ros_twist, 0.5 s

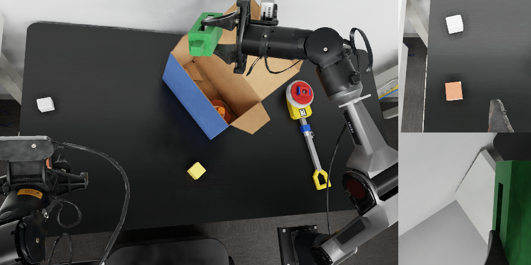R 484 5 341, 42 76 -49, -60 -16 -78, 43. L 259 317 269, 57 -3 -82, -6 -100 0, 38. Camera 163 197 850, 22 -27 -94, -12 -96 25

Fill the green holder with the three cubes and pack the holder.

right_twist: {linear: {x: -0.107, y: 0.166, z: -0.134}, angular: {x: 0.19, y: 0.68, z: 0.06}}
right_gripper: {position: 0.033}
left_twist: {linear: {x: 0.000, y: 0.000, z: 0.000}, angular: {x: 0.00, y: 0.00, z: 0.00}}
left_gripper: {position: 0.038}
